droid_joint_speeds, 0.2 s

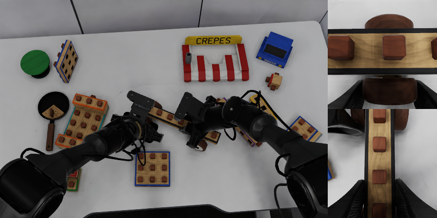R joints 20 108 -60 44 30 -79, 357 -94 69, 24 47 -85, 89 -46 -1, 31. L joints -40 119 -70 25 17 -34, 379 22 26, 43 -23 -87, -46 -89 0, 51. Camera 24 -13 940, 40 -2 -92, -6 -100 0

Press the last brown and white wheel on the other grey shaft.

[0.00, 0.03, 0.00, 0.03, -0.02, -0.04, 1.00, 0.00, 0.00, 0.00, 0.00, 0.00, 0.00, 0.90]
